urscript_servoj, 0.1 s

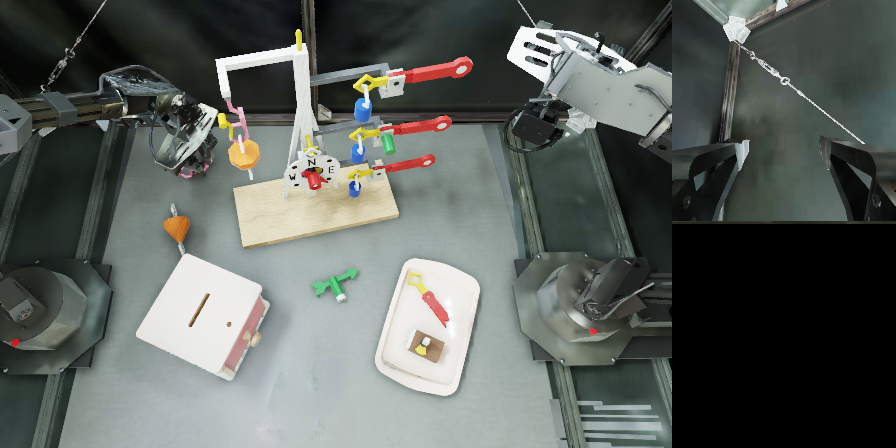R joints -43 -25 24 125 -81 82, 308 -384 330, 72 -41 -55, 49 87 0, 62. L joints 53 18 18 1 53 -101, 305 225 12, 0 0 -100, -88 47 0, 17. Camera -196 -27 821, 42 -2 -91, -2 -100 1
servoj([-0.7433, -0.4443, 0.4189, 2.1882, -1.4071, 1.4376]) # right
rq_move(8) # right
servoj([0.9206, 0.3198, 0.3213, 0.0174, 0.9250, -1.7590]) # left
rq_move(188) # left

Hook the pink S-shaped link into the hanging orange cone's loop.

rq_move(6) # right
servoj([0.9186, 0.2963, 0.3036, 0.0155, 0.9575, -1.7595]) # left
rq_move(244) # left
